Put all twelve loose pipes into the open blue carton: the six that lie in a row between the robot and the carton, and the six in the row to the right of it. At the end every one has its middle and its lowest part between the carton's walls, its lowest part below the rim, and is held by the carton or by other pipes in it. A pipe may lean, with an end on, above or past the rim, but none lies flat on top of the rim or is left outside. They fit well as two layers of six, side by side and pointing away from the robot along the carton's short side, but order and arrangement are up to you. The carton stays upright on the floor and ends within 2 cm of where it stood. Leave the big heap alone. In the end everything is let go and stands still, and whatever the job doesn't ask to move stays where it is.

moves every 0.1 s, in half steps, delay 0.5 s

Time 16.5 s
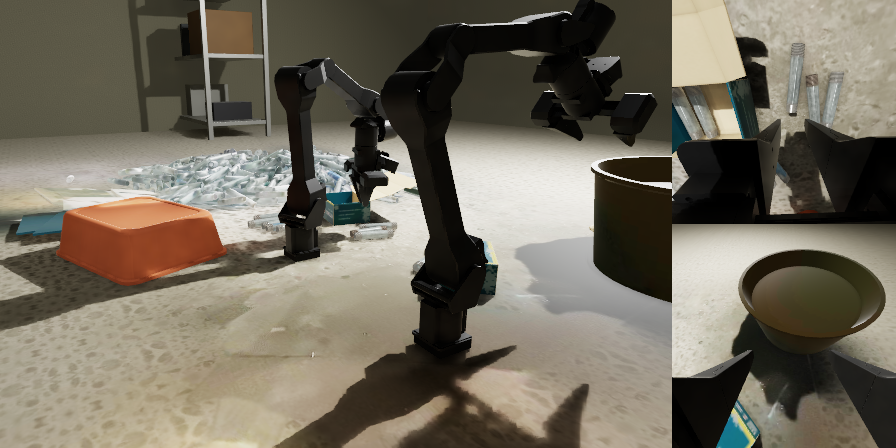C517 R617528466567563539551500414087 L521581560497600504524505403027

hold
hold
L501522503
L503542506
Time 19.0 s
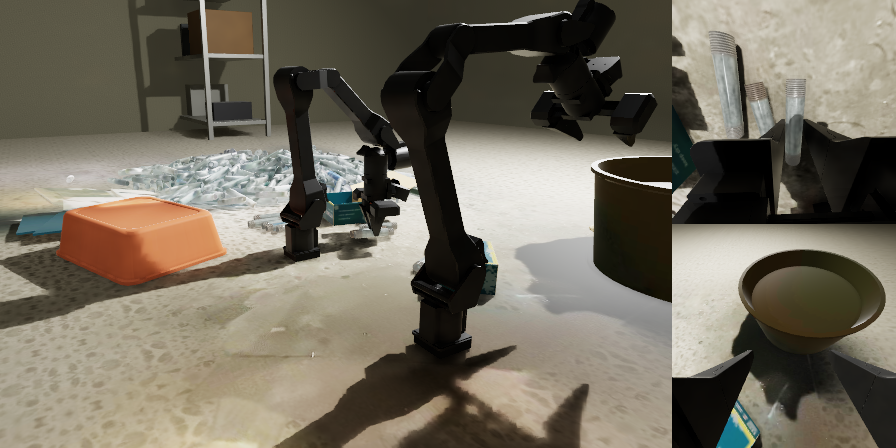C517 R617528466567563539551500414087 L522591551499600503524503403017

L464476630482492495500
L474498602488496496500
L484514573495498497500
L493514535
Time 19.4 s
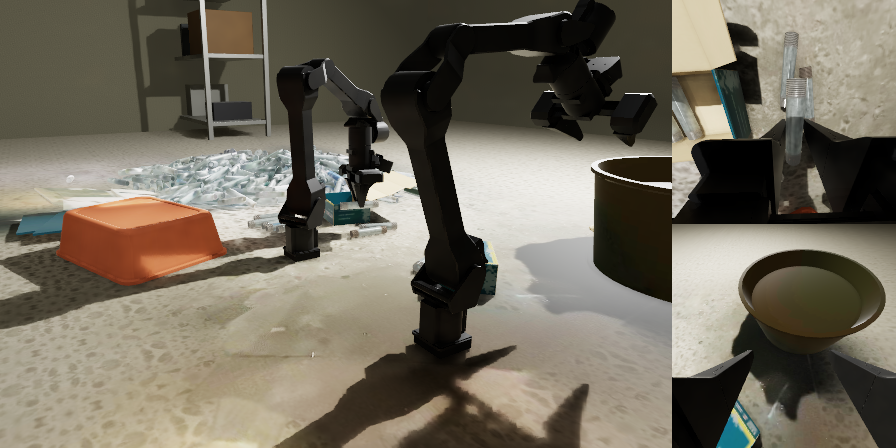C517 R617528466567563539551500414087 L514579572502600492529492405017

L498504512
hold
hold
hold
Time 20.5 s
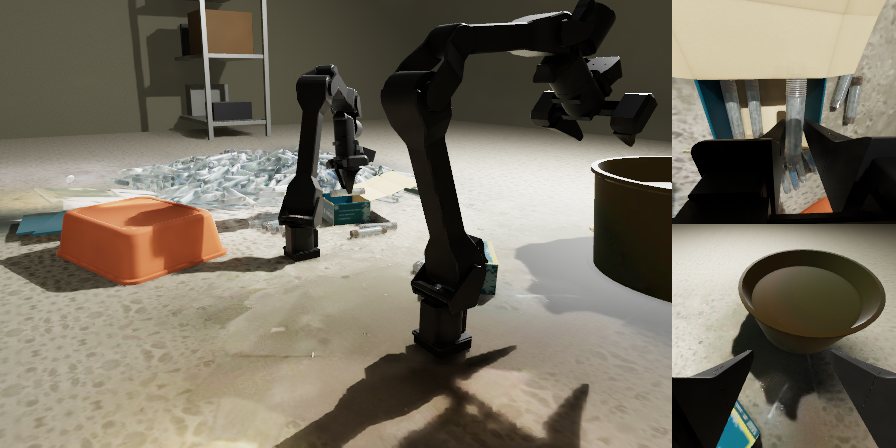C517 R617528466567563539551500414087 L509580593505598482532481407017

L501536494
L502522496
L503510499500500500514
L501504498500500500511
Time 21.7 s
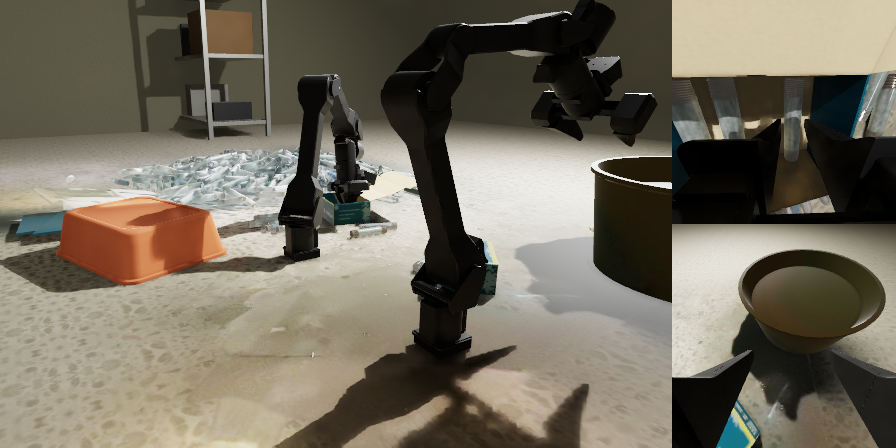C517 R617528466567563539551500414087 L510595590505598482531482407026

L527430431515488506500
L540480397519484507500
L545526384519484507500
L542540389518484505500
L532542413512490504500
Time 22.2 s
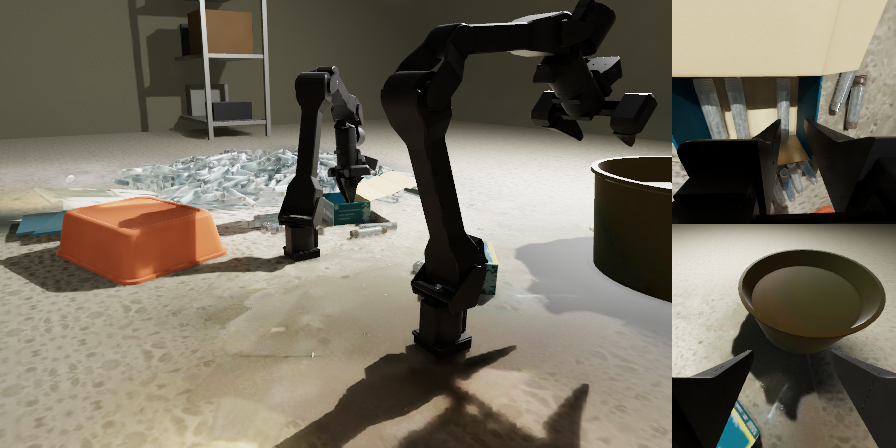C517 R617528466567563539551500414087 L511578587505599485534485407026

L524536436505494503500
L511520470
L503506490
hold
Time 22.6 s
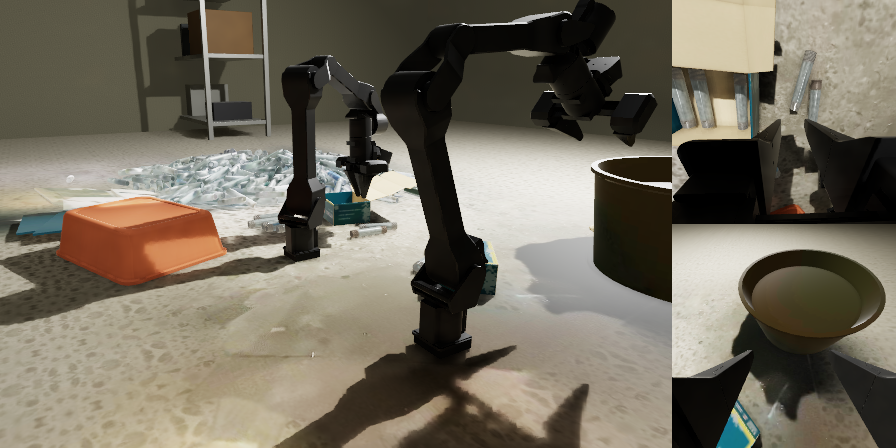C517 R617528466567563539551500414087 L519579565500600499542499409026

hold
hold
hold
L499522502502510501500
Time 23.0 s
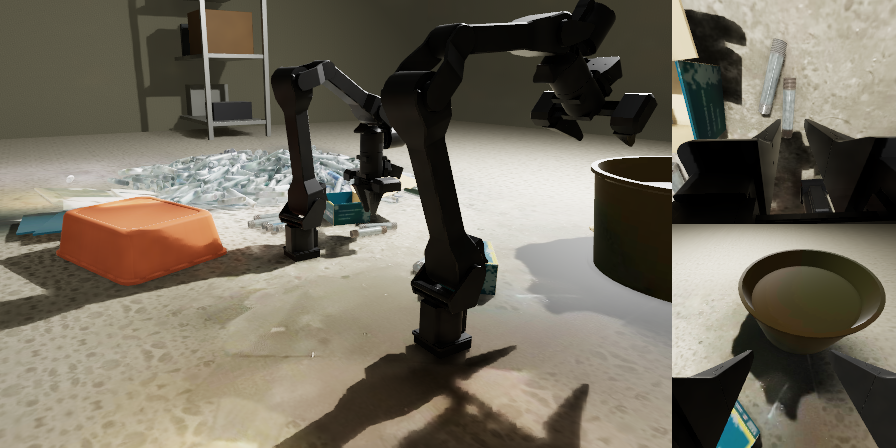C517 R617528466567563539551500414087 L522583557499600501546502411026

L499542502502520501500
L500550500500516500500
L500548500
L498542499
L500534500
L501522498
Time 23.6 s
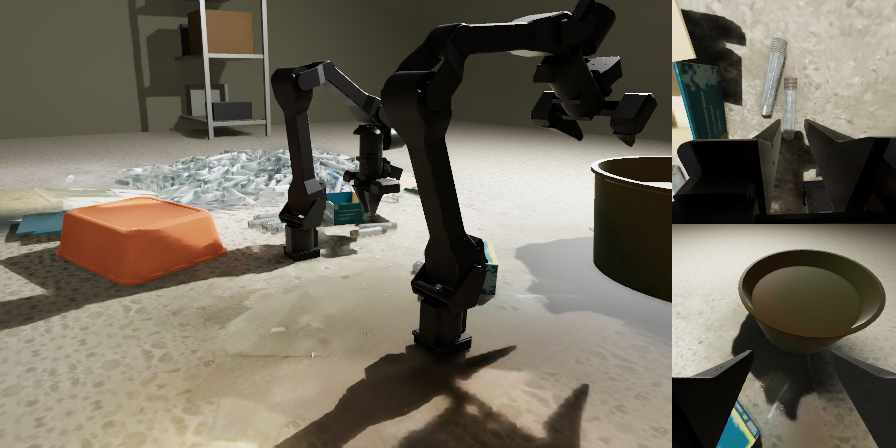C517 R617528466567563539551500414087 L521587557499600502540503408026

L500514500
L500508500500500500484
L500504500500500500484
L500500500500500500492
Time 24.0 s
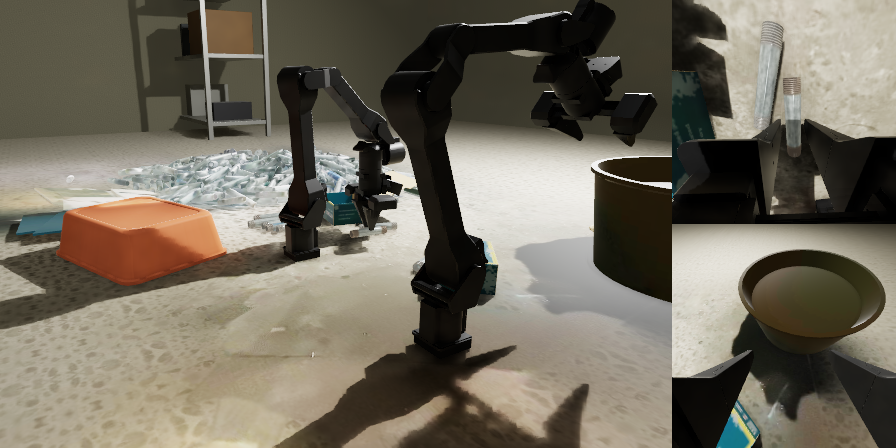C517 R617528466567563539551500414087 L521595558499600502537503407026

L498502499500500500494
L499502497500498500494
L499500497500500500494
L500500500500500500504
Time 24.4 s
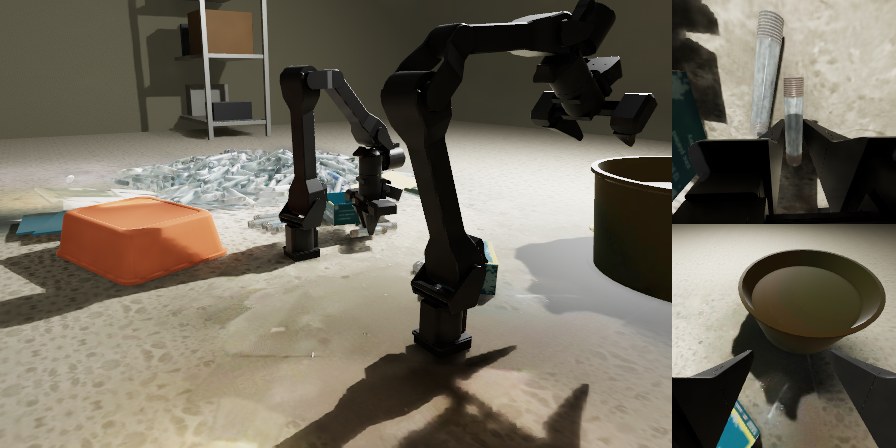C517 R617528466567563539551500414087 L521597558499600502537503407017

hold
hold
L489472499
L477444501
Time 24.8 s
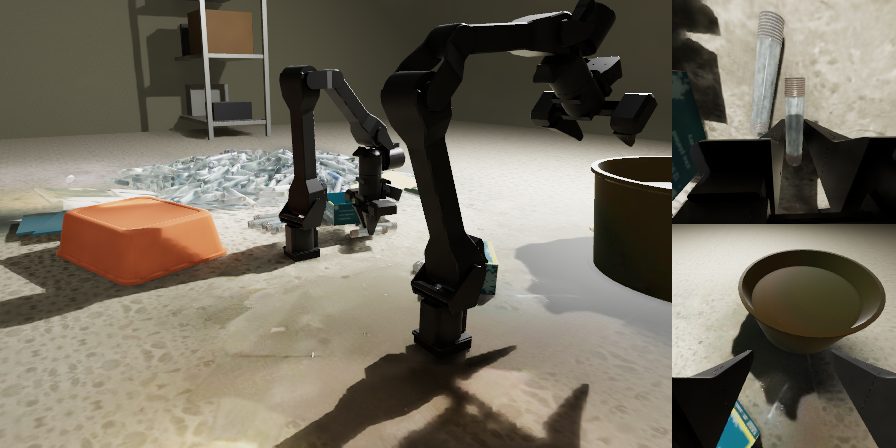C517 R617528466567563539551500414087 L521597558499600503538503407017

L464426540496502500500
L457422574489504499500
L461434606485506494500
L464448612481506493500
L468464618483506493500
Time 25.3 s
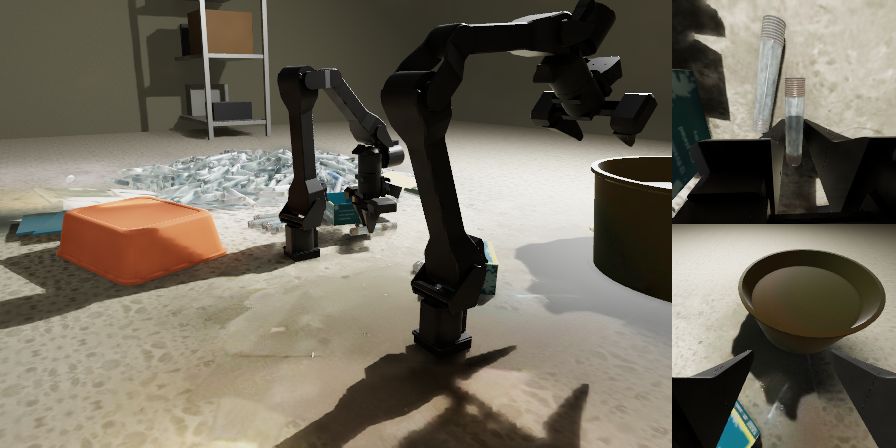C517 R617528466567563539551500414087 L519592558499600502538502407017

L468474618485506494500
L477498592488504496500
L485516567495504497500
L495516531
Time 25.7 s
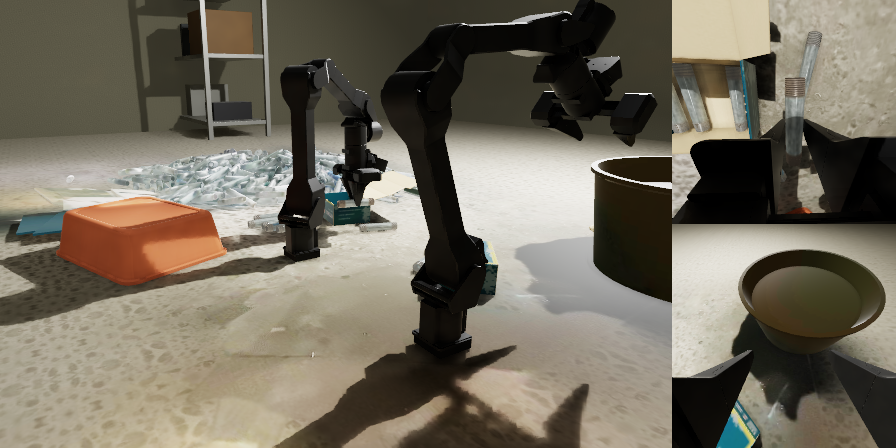C517 R617528466567563539551500414087 L512579576502600491535491407017

L498504512
hold
hold
hold
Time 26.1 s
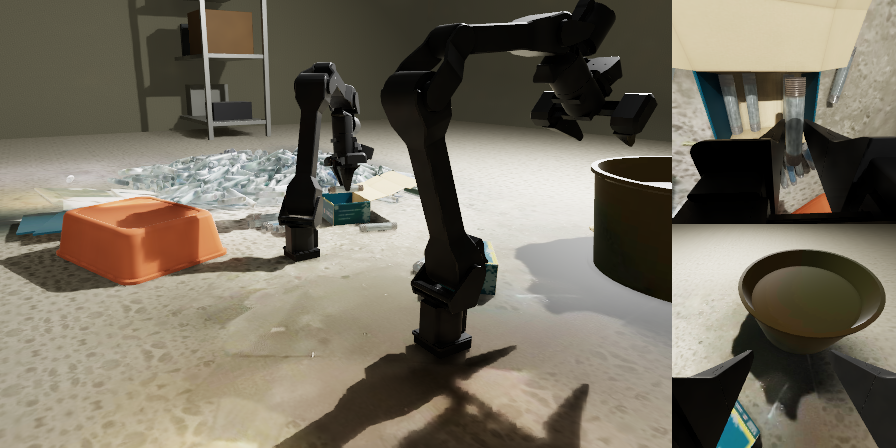C517 R617528466567563539551500414087 L507579595505598482532481407017

L501512498
L502526496500498500500
L501546498
L501558503
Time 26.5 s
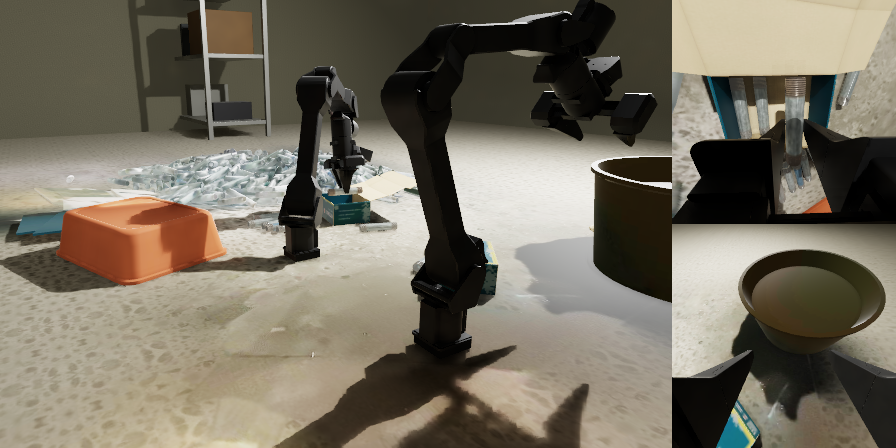C517 R617528466567563539551500414087 L507579597505598482531482407017

L499562502
L499556502
L500540500
L500524500
L504510493
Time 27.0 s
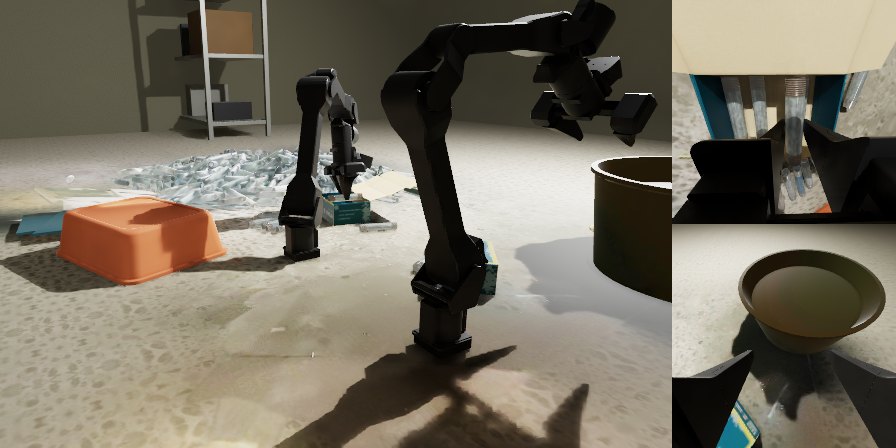C517 R617528466567563539551500414087 L507587596505598482532481407017

L507504483
L507500481
L506500485
L504500493500500500514
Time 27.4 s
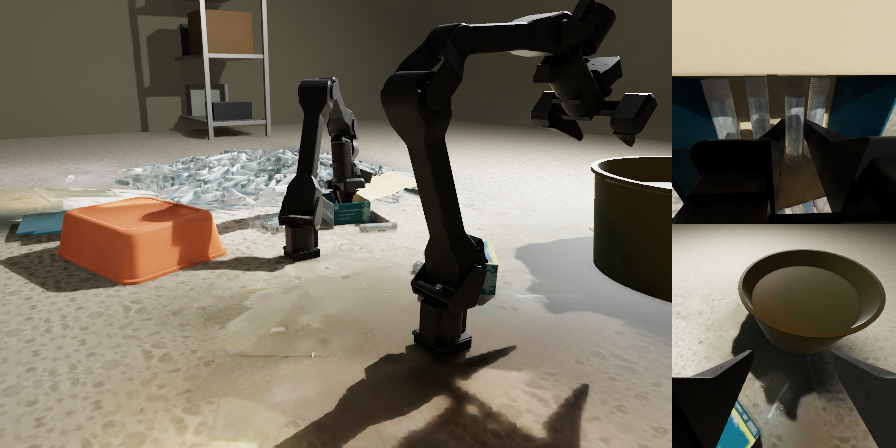C517 R617528466567563539551500414087 L507596596506598483532482407017

L501500498500500500511
L500500500500500500506
hold
hold
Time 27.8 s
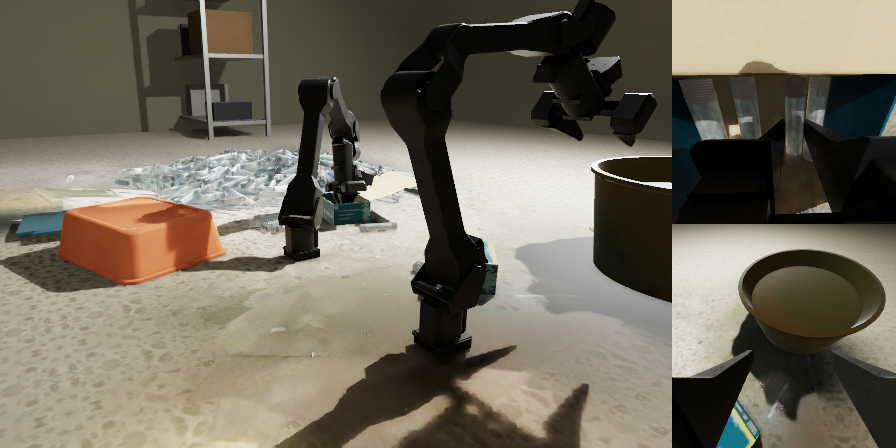C517 R617528466567563539551500414087 L508596593505598483532482407017

hold
L500474500
L500446500
L510416485508504502500
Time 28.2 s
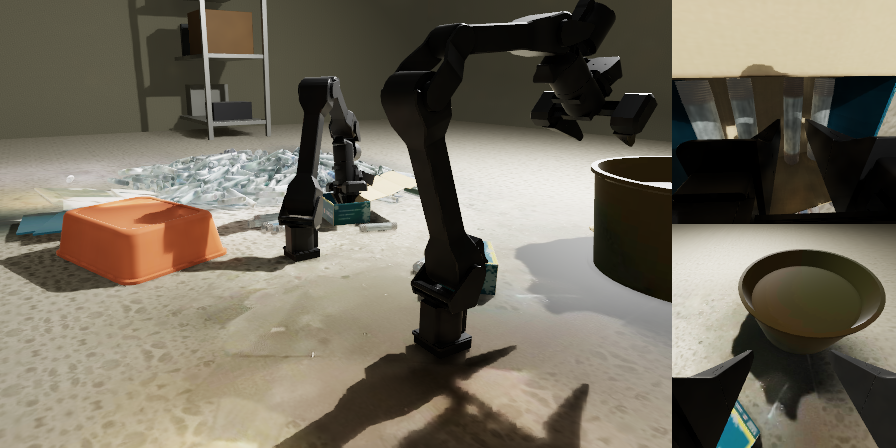C517 R617528466567563539551500414087 L508596593505598483532482407027

L520404470516506504500
L548438439529512509500
L566482417537514510500
L575514408540514510500
L572522409537512508500
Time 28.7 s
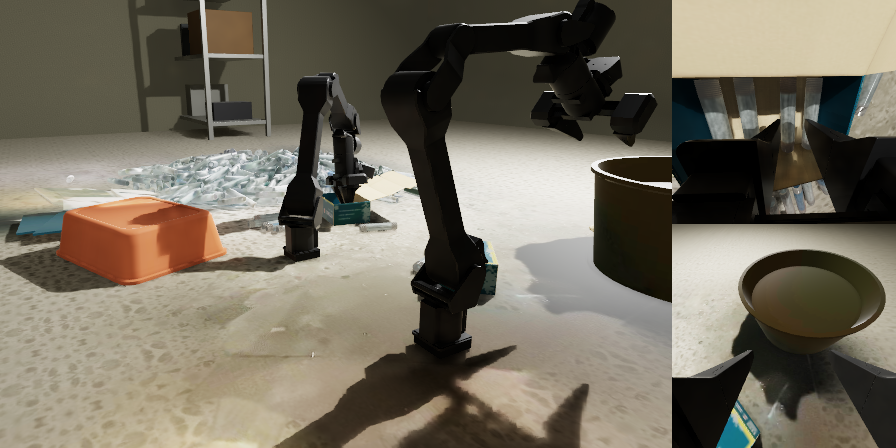C517 R617528466567563539551500414087 L509587592505599484531483407027

L554524427524508506500
L541520447512506502500
L519510476
L506504492
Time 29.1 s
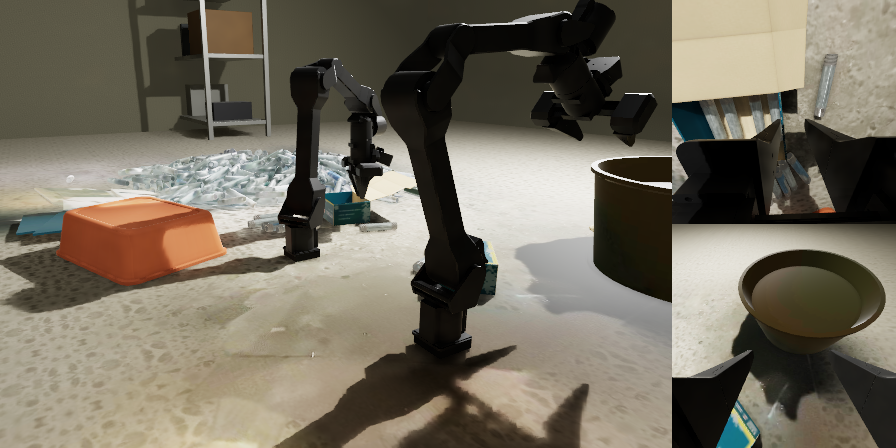C517 R617528466567563539551500414087 L521579577498600507522507403027

hold
hold
hold
L500520504
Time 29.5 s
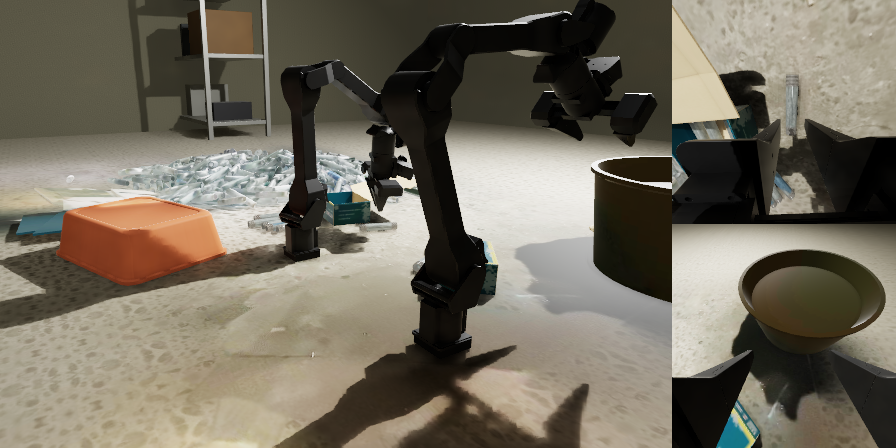C517 R617528466567563539551500414087 L529583566496598519517519403027

L501536512500498500500
L501544512
L500542509
L499538506
L501532507
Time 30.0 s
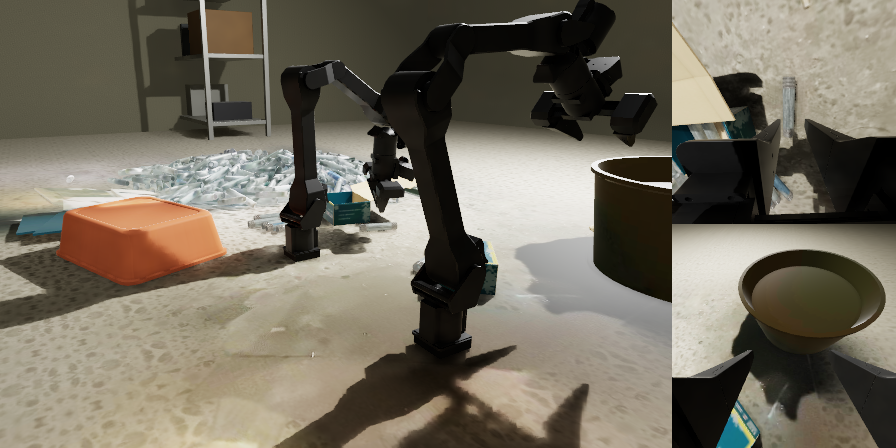C517 R617528466567563539551500414087 L529584566496598519517519403027

L500524504
L499516502
L500508500500500500483
L500504500500500500483
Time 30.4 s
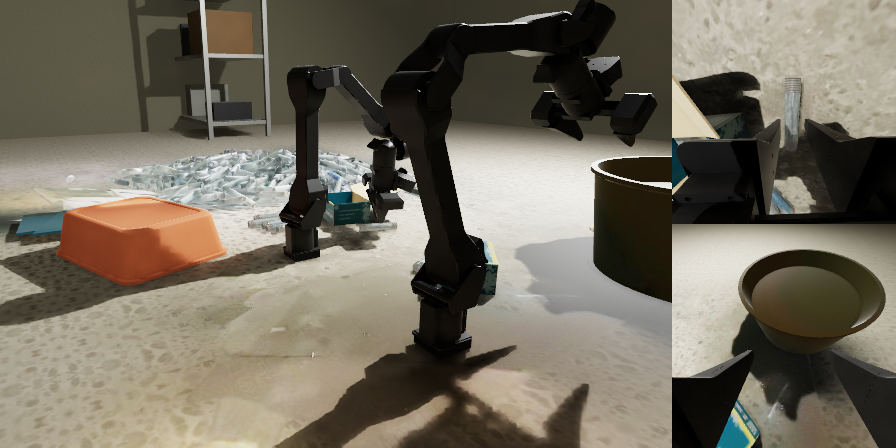C517 R617528466567563539551500414087 L529593568496598519518519404027

L500500500500500500492
L498500499500500500494
L500500500500500500494
L500500500500500500494
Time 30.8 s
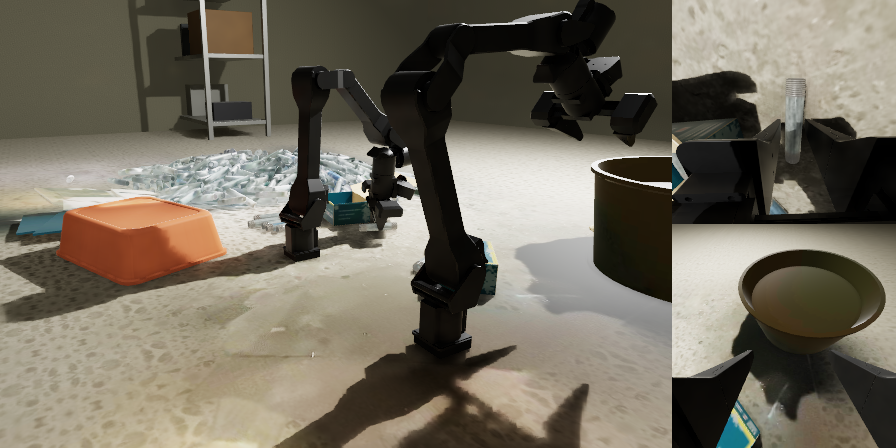C517 R617528466567563539551500414087 L529596569496598519518519404019

L487472495500500500504
L471442491
L449410507
L436394523
L432408562496494498500
L434430592489490499500
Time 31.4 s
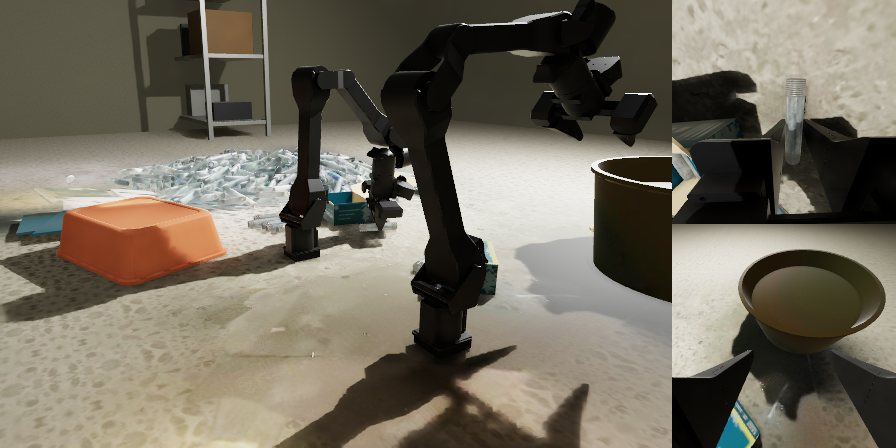C517 R617528466567563539551500414087 L528595569496598520519520404017

L443468614482484495500
L455498621479482493500
L472526593485486494500
L483538563490492497500
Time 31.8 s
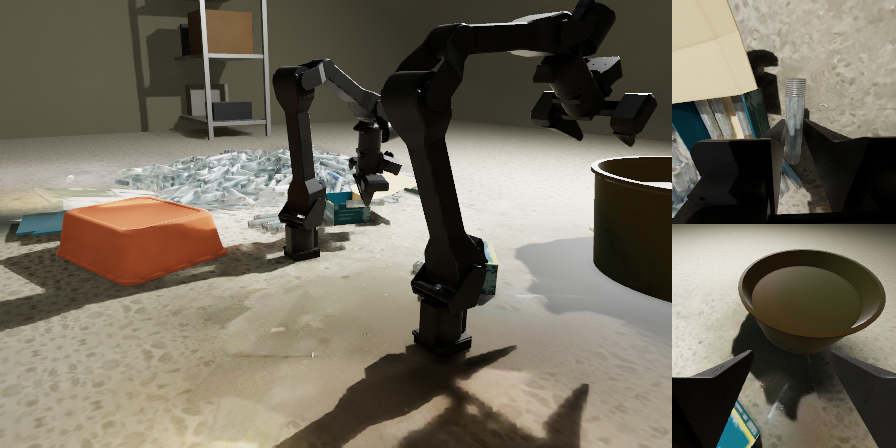C517 R617528466567563539551500414087 L516576573496598517520518404017

L495526527494498499500
L499508511
hold
hold
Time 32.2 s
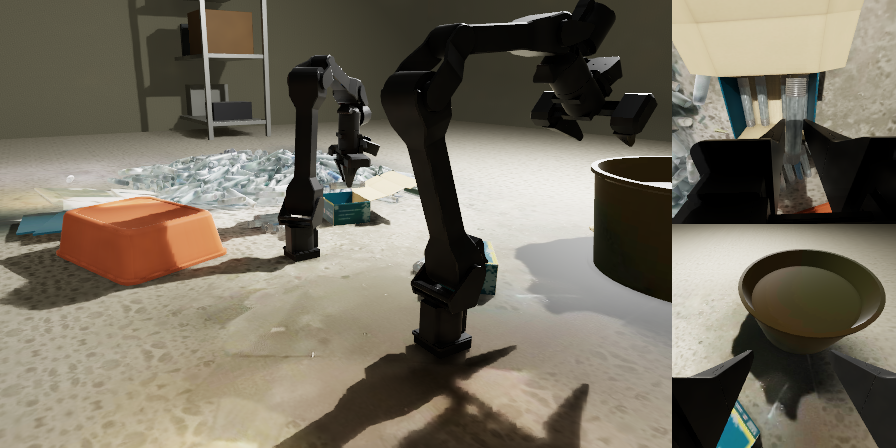C517 R617528466567563539551500414087 L507575596498600504532505405017

hold
hold
L499510502
L498522504
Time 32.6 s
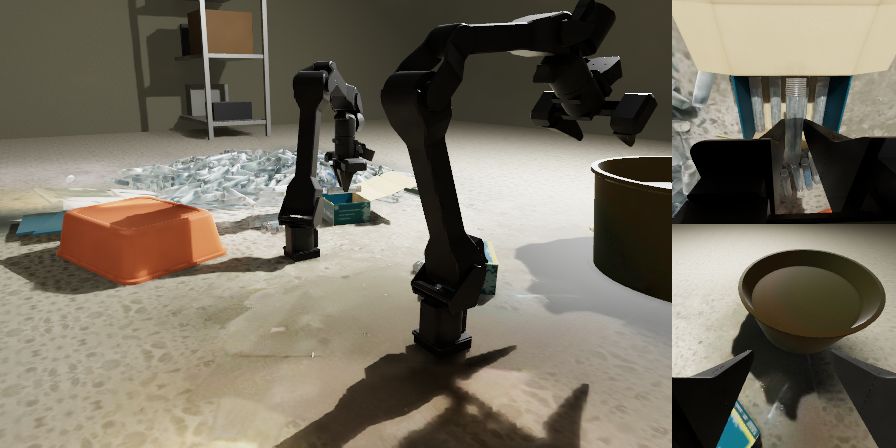C517 R617528466567563539551500414087 L507578599498600501533502405017

L499538502
L500550500
L499550502
L500546500
L500532500
L500520500
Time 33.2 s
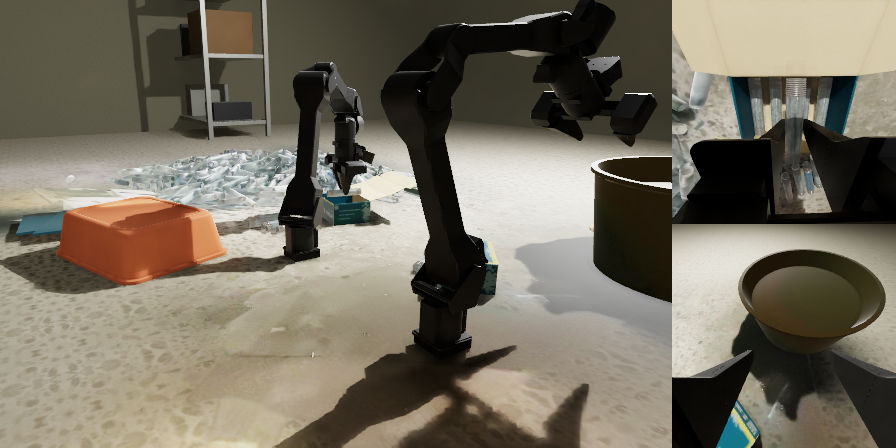C517 R617528466567563539551500414087 L506582599498600502533502405017

L500508500500500500514
L500502500500500500511
L500500500500500500506
hold
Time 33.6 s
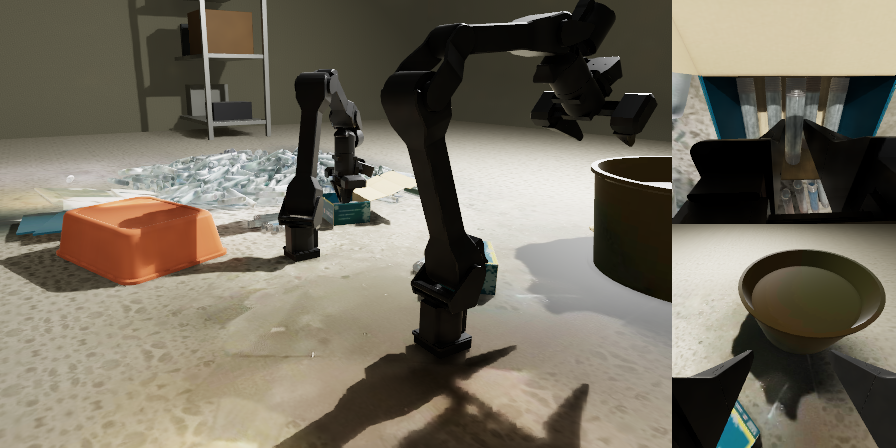C517 R617528466567563539551500414087 L506591599498600501533502405017

hold
hold
L502468496
L501436494
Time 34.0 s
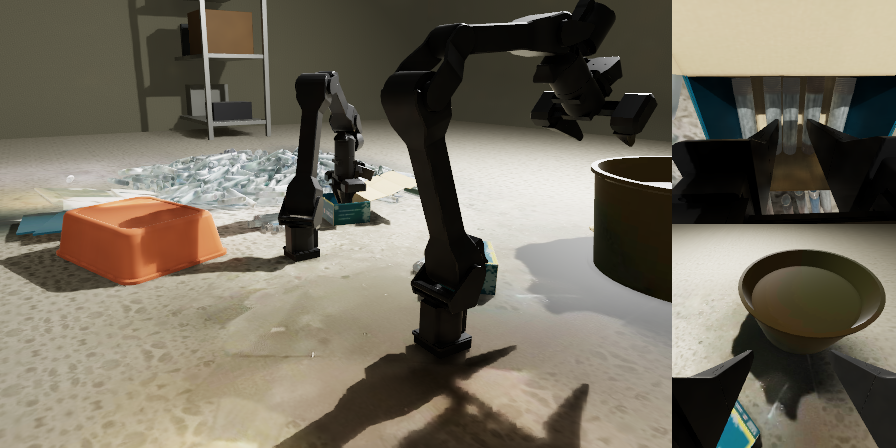C517 R617528466567563539551500414087 L506592599498600502533502405027

L517426455
L536436413
L550460386494492495500
L550480377488484489500
L552494374483476485500
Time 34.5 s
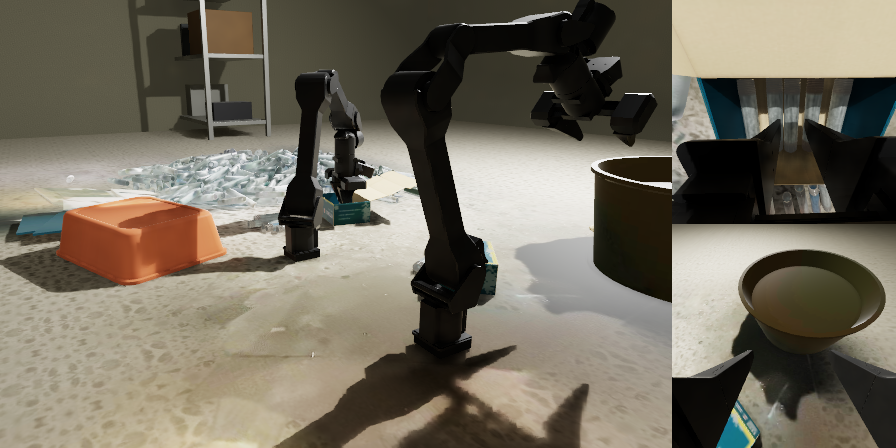C517 R617528466567563539551500414087 L506586599499600502532502405027

L554500375481470484500
L556506376478466482500
L555508373474464480500
L555510373474464480500
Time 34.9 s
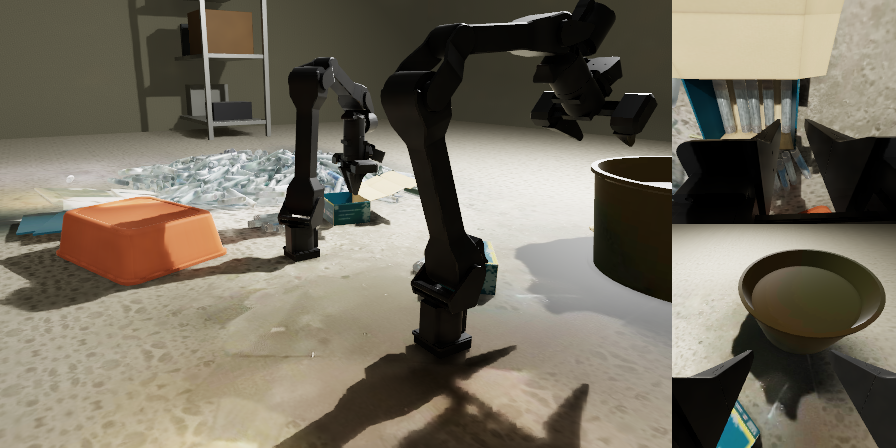C517 R617528466567563539551500414087 L515577579501600499537498407027

L555512373474464480500
L554514375476466481500
L554514375476466481500
L554514375479470484500
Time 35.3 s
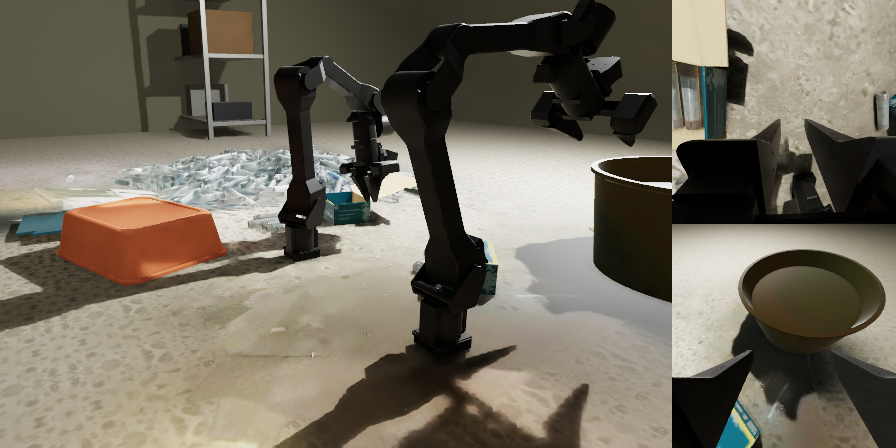C517 R617528466567563539551500414087 L525577554514598487556481419027

L552516374481476488500
L541514400488486494500
L532512426495494497500
L516506465
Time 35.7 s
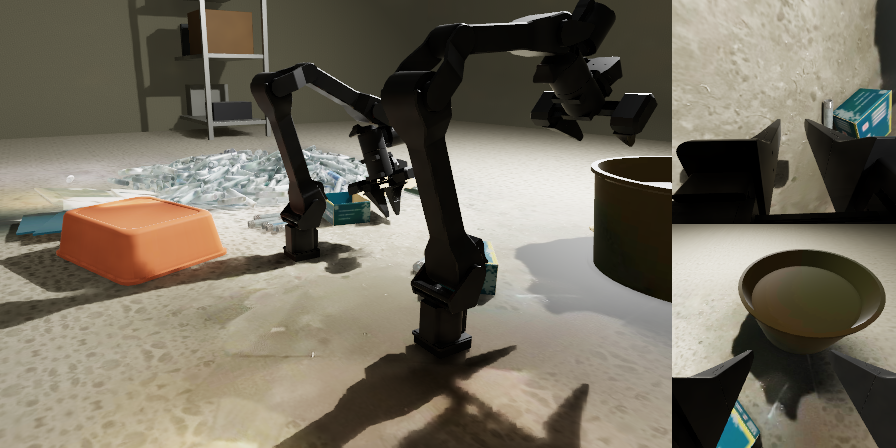C517 R617528466567563539551500414087 L536580528530593478570463439027

L506502489
hold
hold
hold
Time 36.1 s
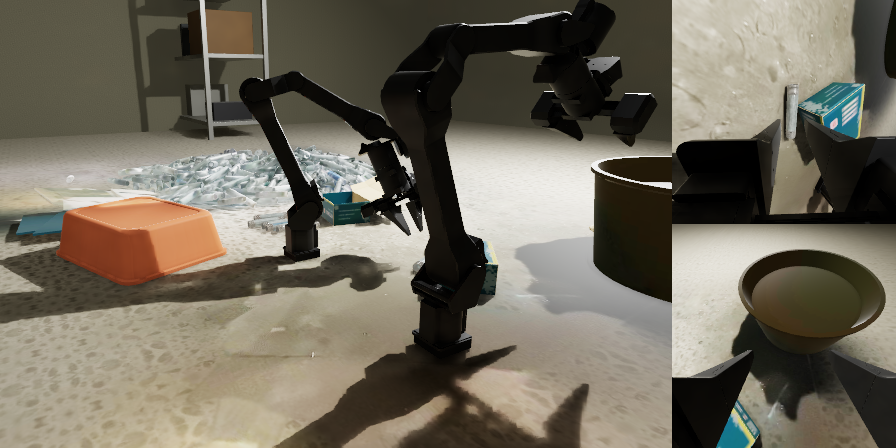C517 R617528466567563539551500414087 L545583508538589475574455451027

L507516495
L515530488
L514538490
L511538492
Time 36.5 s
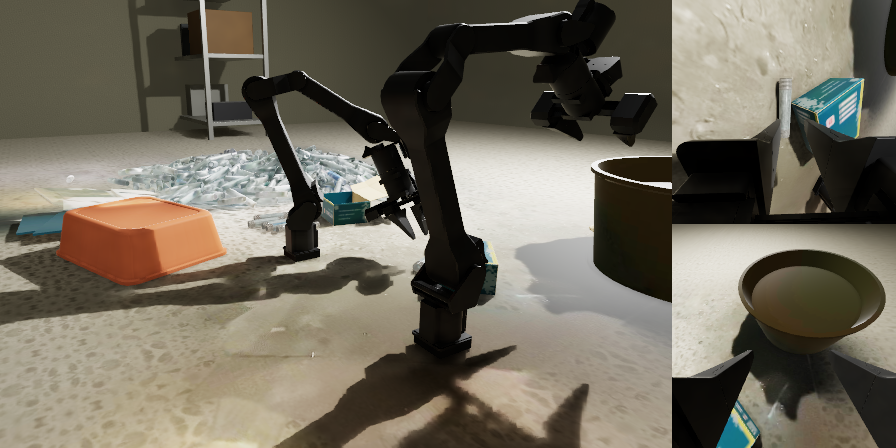C517 R617528466567563539551500414087 L545583507538589476575455451027

L507534495
L506532497
L503526499
L500520500
L494512503504500509500
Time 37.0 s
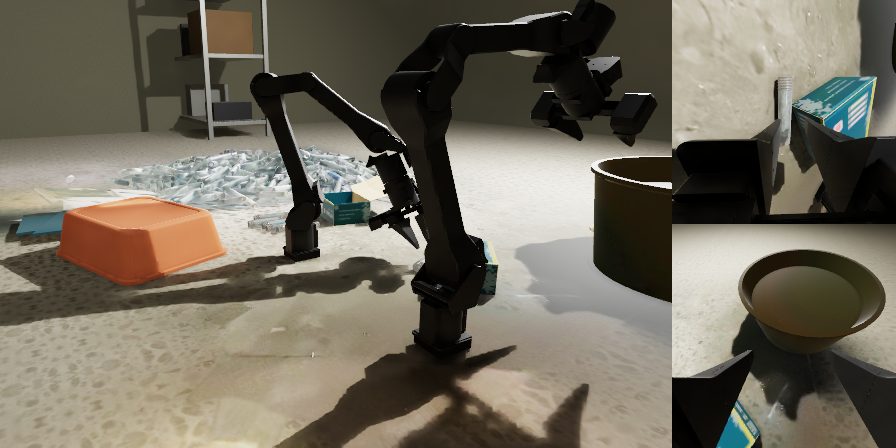C517 R617528466567563539551500414087 L548590505538589476575455451027

L489508508509500518500
L486506510516500526500
L483508511520500531500
L483508511519500528500
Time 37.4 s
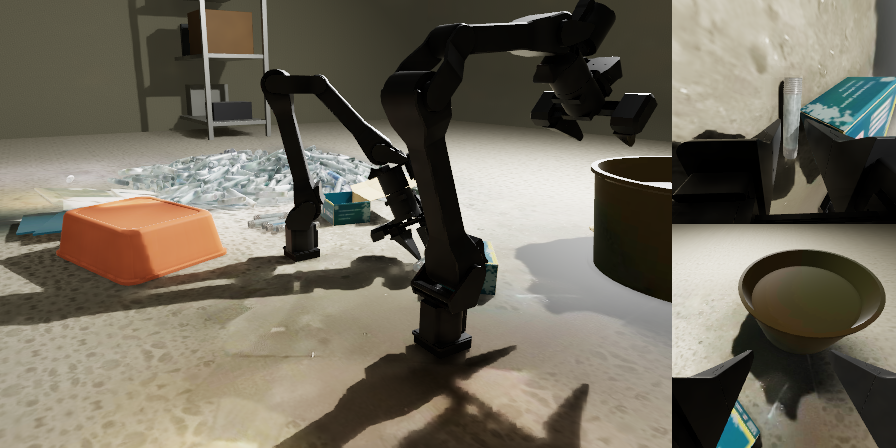C517 R617528466567563539551500414087 L548595504538589476574455451027

L481508510517498524500
L490502506509498514483
L497500501503500504483
L499502502500500500492
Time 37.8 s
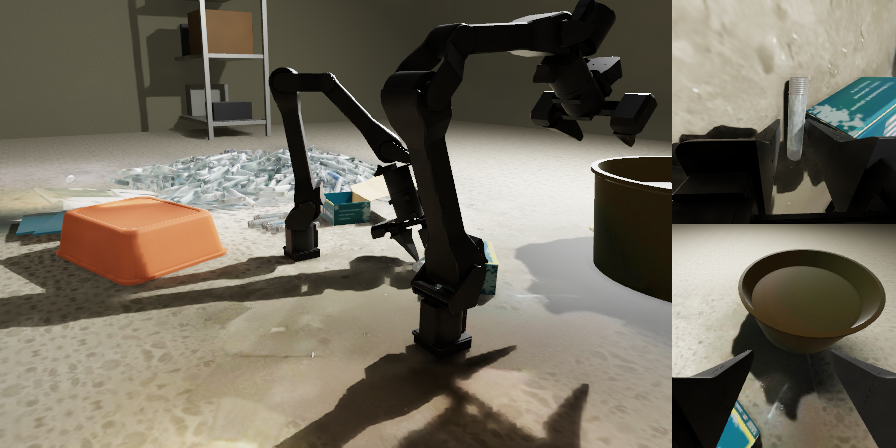C517 R617528466567563539551500414087 L546596506524596484580471447028

L500500500500500500493
L500500500500500500493
L500500500500500500494
L492476516500500500504
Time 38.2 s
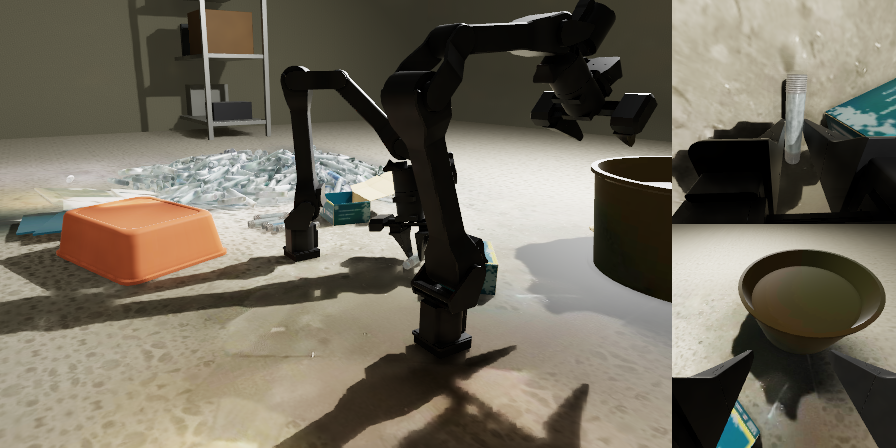C517 R617528466567563539551500414087 L544597507512599492583485446018

L481452533
L466444575502502501500
L453452608505506503500
L449460624509514505500
L446464625512522506500
L448466626515528510500
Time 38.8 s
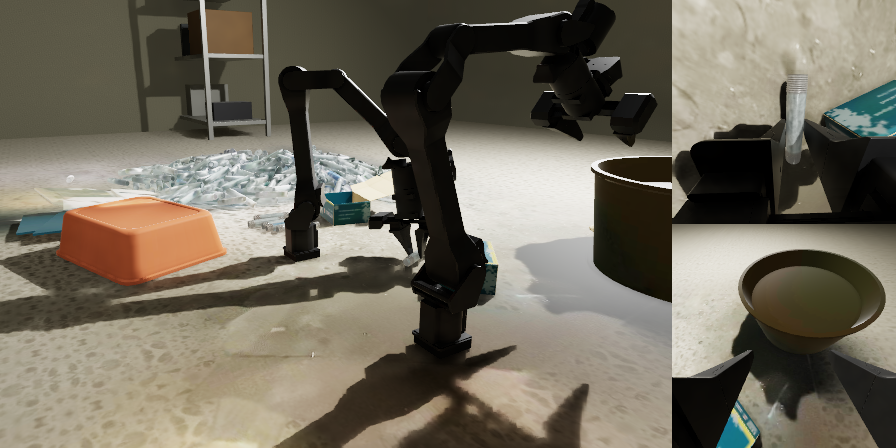C517 R617528466567563539551500414087 L542592510513599492583485446017

L447468628517530511500
L447470628518532514500
L444470629518534514500
L447474628518536514500
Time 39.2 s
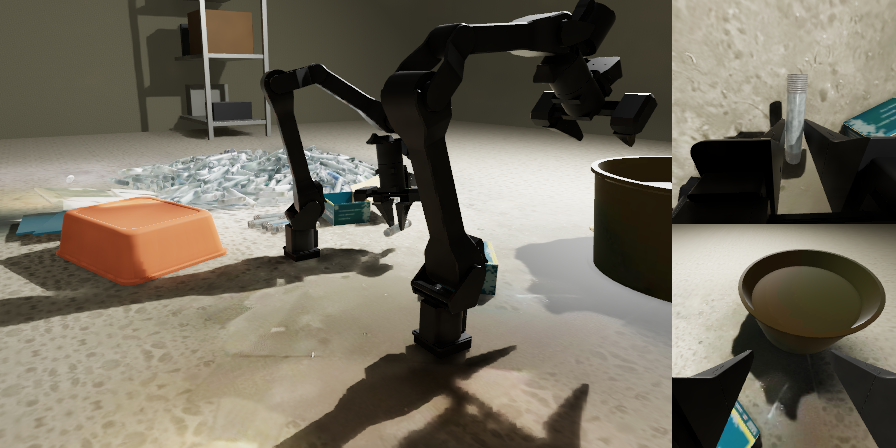C517 R617528466567563539551500414087 L533584533509599494578489438017

L446476630518534514500
L446480630517534515500
L446482630516530513500
L446492630512526511500
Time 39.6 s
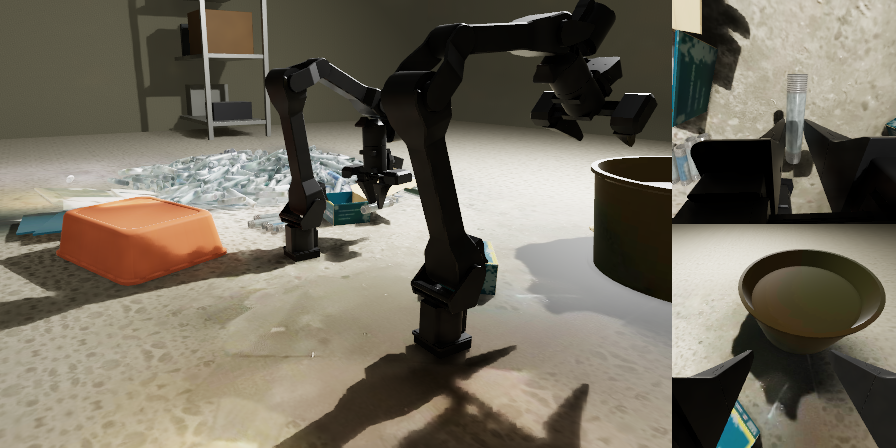C517 R617528466567563539551500414087 L523577558501600502563501422017

L447498628511524510500
L461516597506514505500
L475530566504504502500
L490524528
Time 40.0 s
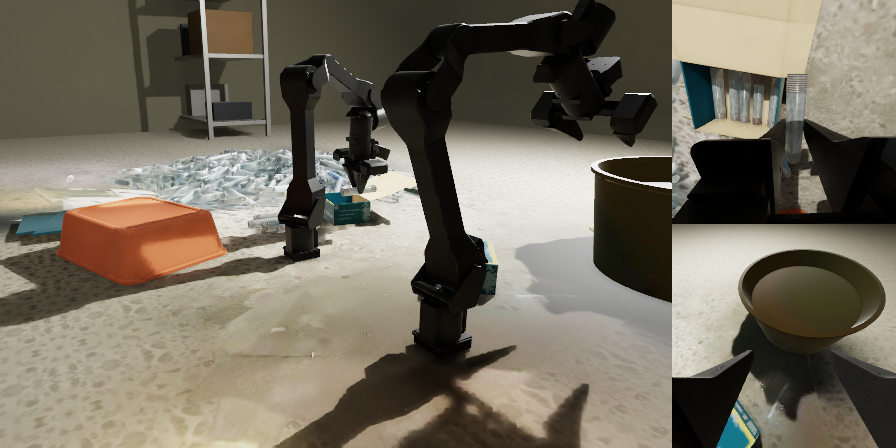C517 R617528466567563539551500414087 L513574584495599512542513410017

L495508509
hold
hold
hold
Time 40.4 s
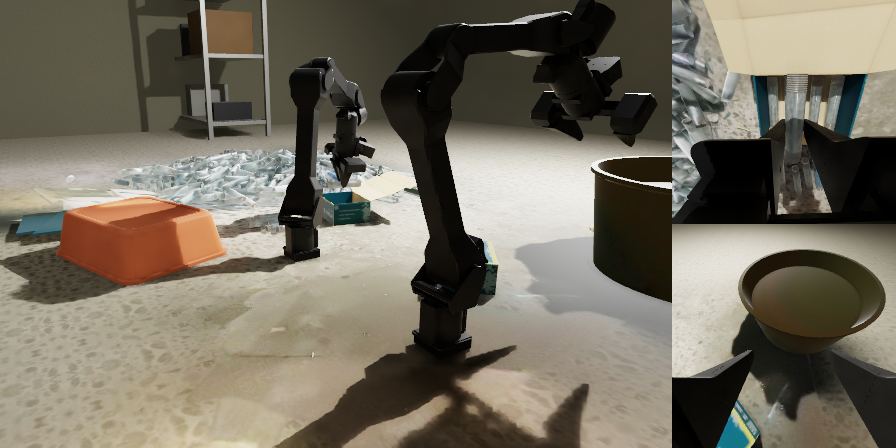C517 R617528466567563539551500414087 L505577604493598517532518407017

L497514501
L494530503
L495548506
L496558512
L499546511
L499532506
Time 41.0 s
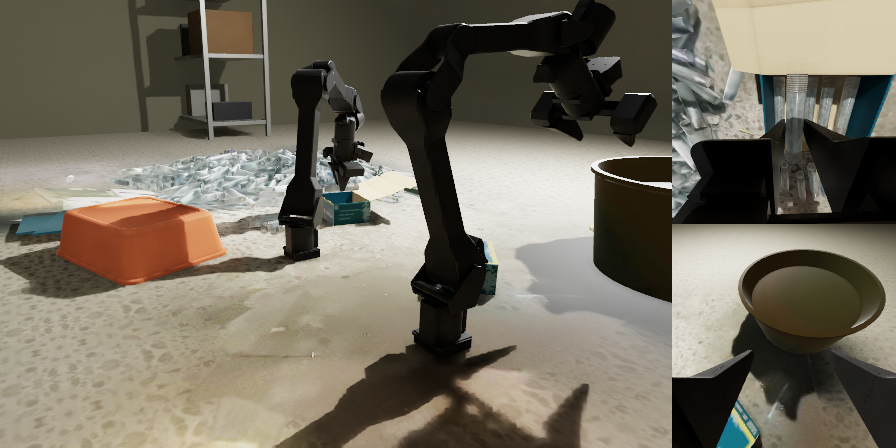C517 R617528466567563539551500414087 L504579605493598517532519407017

L501512503502500501514
L499504502502500501511
L497500501500500500506
hold
